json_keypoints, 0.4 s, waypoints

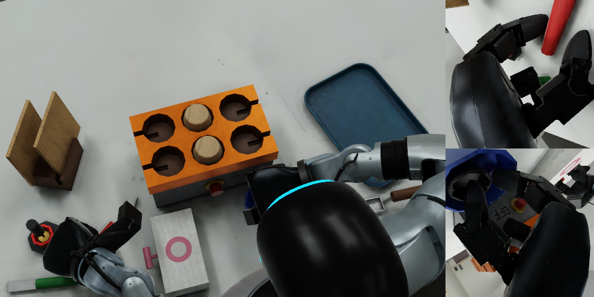R 204 -66 30, 39 0 -92, -17 98 -7, 16, tips 13 75 130, 13 95 129, -36 41 63. L 257 230 10, 11 -27 -96, -89 -45 2, 29, tips 3 -69 130, 4 -102 130, -41 -45 60. Camera -69 135 950, 40 -17 -90, -39 -92 0
{"right": {"points": [156.6, -65.8, 140.3, 206.7, -83.8, 31.2, 200.4, -48.0, 28.5], "thumb": [12.9, 74.9, 129.8], "index": [13.3, 94.5, 129.4], "middle": [-35.8, 40.8, 62.6]}, "left": {"points": [244.0, 261.7, 125.0, 235.1, 218.5, 10.7, 279.0, 240.8, 9.4], "thumb": [3.3, -69.2, 129.9], "index": [3.6, -102.5, 130.4], "middle": [-40.5, -44.5, 59.8]}}

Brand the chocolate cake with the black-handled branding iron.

{"right": {"points": [150.9, -66.6, 183.3, 201.4, -87.7, 74.3, 193.6, -44.8, 71.2], "thumb": [13.0, 75.2, 129.7], "index": [13.3, 94.4, 129.3]}, "left": {"points": [246.7, 267.7, 166.7, 234.5, 222.0, 52.9, 285.0, 247.4, 51.3], "thumb": [3.4, -69.4, 129.9], "index": [3.6, -102.3, 130.4]}}
